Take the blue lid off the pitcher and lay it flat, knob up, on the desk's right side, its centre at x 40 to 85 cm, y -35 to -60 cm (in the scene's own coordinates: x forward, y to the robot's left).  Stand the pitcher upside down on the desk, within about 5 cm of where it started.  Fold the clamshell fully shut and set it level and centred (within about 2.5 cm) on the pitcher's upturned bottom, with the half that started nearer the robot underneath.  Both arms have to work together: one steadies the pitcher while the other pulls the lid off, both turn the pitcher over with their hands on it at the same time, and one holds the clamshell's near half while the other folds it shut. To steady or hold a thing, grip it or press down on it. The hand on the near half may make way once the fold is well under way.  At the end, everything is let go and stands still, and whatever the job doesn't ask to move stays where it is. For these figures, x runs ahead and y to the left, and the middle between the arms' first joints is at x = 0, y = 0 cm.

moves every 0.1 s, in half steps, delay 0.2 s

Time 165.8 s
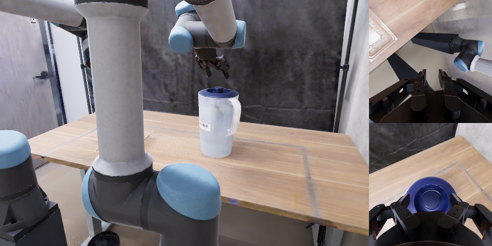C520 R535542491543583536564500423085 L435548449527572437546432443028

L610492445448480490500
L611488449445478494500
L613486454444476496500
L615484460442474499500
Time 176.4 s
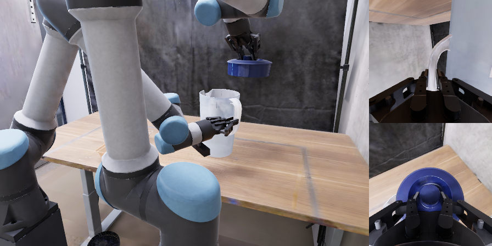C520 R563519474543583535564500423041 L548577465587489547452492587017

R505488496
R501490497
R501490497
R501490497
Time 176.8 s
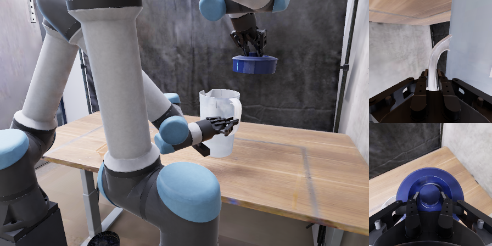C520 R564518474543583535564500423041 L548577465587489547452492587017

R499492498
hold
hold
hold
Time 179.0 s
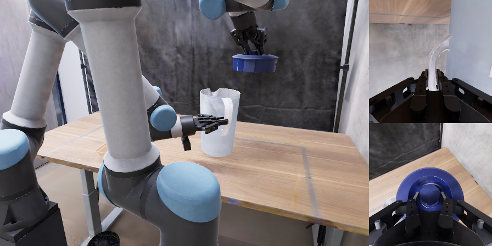C520 R564517473543583536564500423041 L538576462599490513486493599016

L499494503
L496490501501508497490
L492488501500510500490
L494484502500508500490
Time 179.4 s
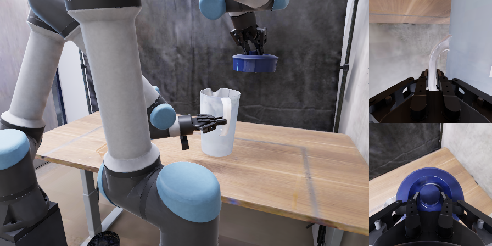C520 R564517473543583536564500423041 L537576461599490509490493599016

L499482503
L503484503
L503488503
L503492503
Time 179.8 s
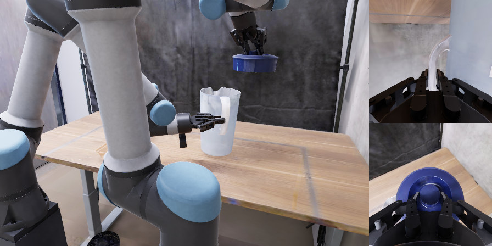C520 R564517473543583536564500423041 L536574461599491505494493600016

L503492503
L503492501
L503494501
hold
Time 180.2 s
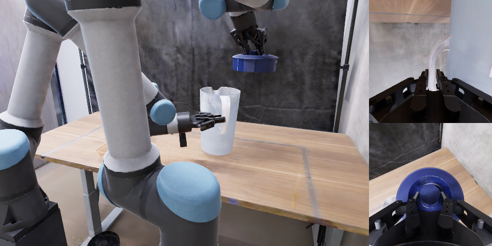C520 R564517473543583536564500423041 L536573461599490505494493600016

R511514502500502500490
R540546505501510502490
R579598507501520502490
R616650500499530503490
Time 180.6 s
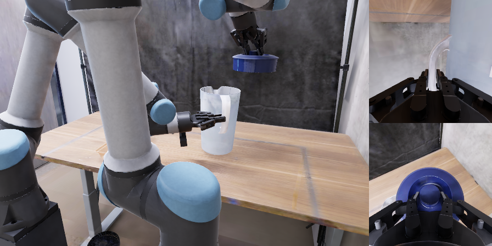C520 R565519474544583535563500422041 L537573462599490505494493600016

R639692486498536501490
R650720463498542501490
R643734436498546501490
R628736411498548501490
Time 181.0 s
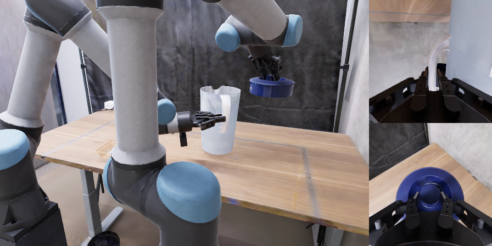C520 R588548472550583526545500411041 L537573462599490505494493600016

R605724394498546501490
R580700388500542500490
R556668392500536500490
R534626408500528500490
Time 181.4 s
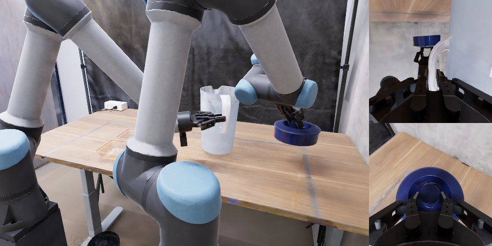C520 R608587455555583510518500402041 L537573462599490505494493600016

R516580437498518501490
R506540468499510503490
R501516489
R501510496
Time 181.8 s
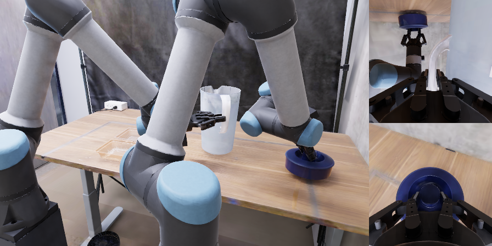C520 R612603444556583503505500400041 L537573462599490505494493600016

R501508496
R501508496
R501506496
R501506496
R499504498
hold
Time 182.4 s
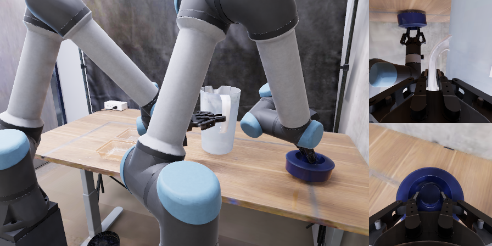C520 R612604443556583502504500400041 L537573462599490505494493600016

hold
R500504500
R500506500
R500508500
R500508500
R500508500
R500506500
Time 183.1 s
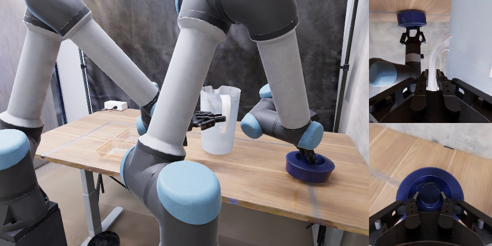C520 R612605443556583502504500400041 L537573462599490505494493600016

R499506498
R497508499
R497508499
R500508500
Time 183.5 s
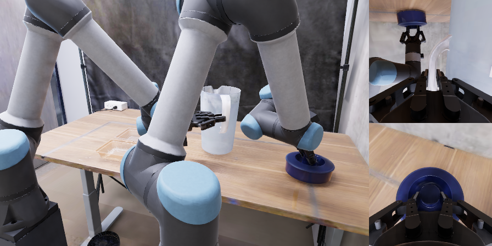C520 R612606443556583502504500400041 L537573462599490505494493600016

R500506500
R500508500
R500506500
R500508500
